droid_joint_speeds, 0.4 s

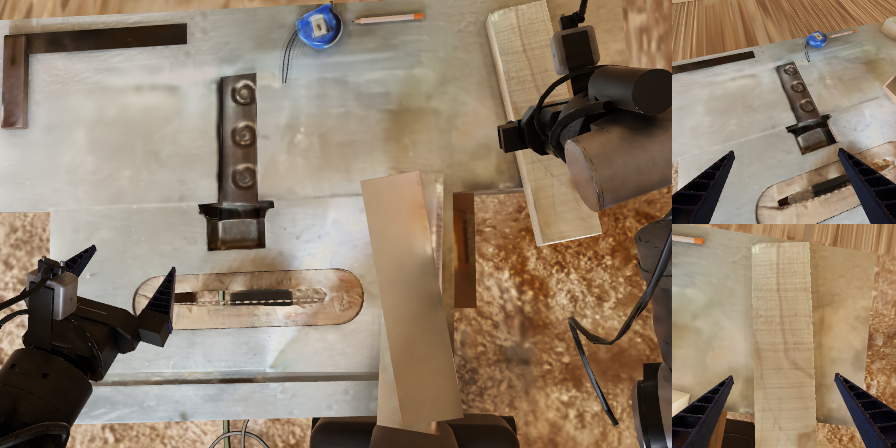R joints -47 -22 8 -85 -25 93 -79, 524 -197 84, 43 8 -90, 18 -98 0, 103. L joints 25 36 27 -142 56 60 97, 338 321 163, 77 -21 -60, -26 -97 0, 103. Camera 305 -5 873, 11 11 -99, 0 -99 -11

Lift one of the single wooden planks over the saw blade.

[0.11, 0.06, 0.06, 0.17, 0.07, -0.28, -0.04, 0.00, 0.00, 0.00, 0.00, 0.00, 0.00, 0.00, 0.00, 0.00]
